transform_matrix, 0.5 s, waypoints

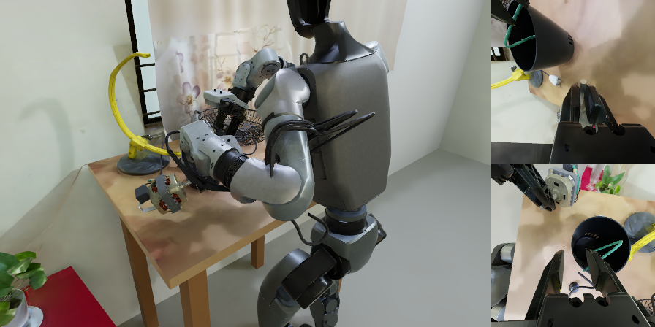R 204 135 135, -4 58 -81, 99 10 2, 31. L 141 234 94, 51 -26 -82, -84 6 -55, 8. Camera -402 533 461, 69 -55 -47, -62 -78 0
right matrix: -0.094 0.995 -0.043 0.204 0.807 0.101 0.582 0.135 0.583 0.020 -0.812 0.135; gripper: 0.031
left matrix: -0.194 -0.835 0.514 0.141 -0.963 0.061 -0.264 0.234 0.189 -0.546 -0.816 0.094; gripper: 0.008

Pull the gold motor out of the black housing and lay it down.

right matrix: -0.117 0.992 -0.039 0.205 0.789 0.117 0.604 0.141 0.604 0.040 -0.796 0.144; gripper: 0.030
left matrix: -0.251 -0.792 0.556 0.146 -0.968 0.212 -0.136 0.234 -0.010 -0.572 -0.820 0.041; gripper: 0.000
